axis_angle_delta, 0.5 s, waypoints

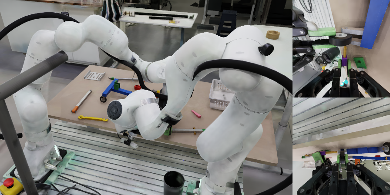R 172 -74 49, 68 -19 -70, 26 96 -1, 12. L 175 -158 27, -52 -4 -85, 84 -22 -50, 13. Camera -731 -326 829, 80 24 -55, 29 -96 0

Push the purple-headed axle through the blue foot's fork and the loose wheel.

right position: 0.1 0.1 -1.4; rotation: 0.79 -0.06 0.61 0.2; gripper: 0.0
left position: 0.0 0.0 0.0; rotation: -0.29 -0.24 -0.93 1.0; gripper: 0.0
